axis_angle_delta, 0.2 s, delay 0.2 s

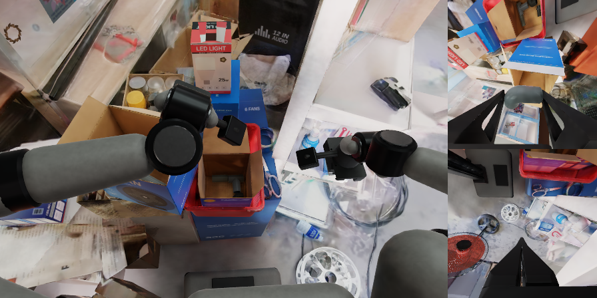R 319 -238 375, 1 0 -100, 100 0 1, 0. L 358 121 558, 33 24 -91, -91 34 -24, 65. Camera 44 49 1023, 48 -3 -87, -5 -100 0

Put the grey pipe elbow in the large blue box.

right rotation: -0.72 -0.31 -0.62 0.1
left position: 1.3 9.2 -4.1; rotation: -0.37 0.93 0.03 14.8; gripper: 5.5
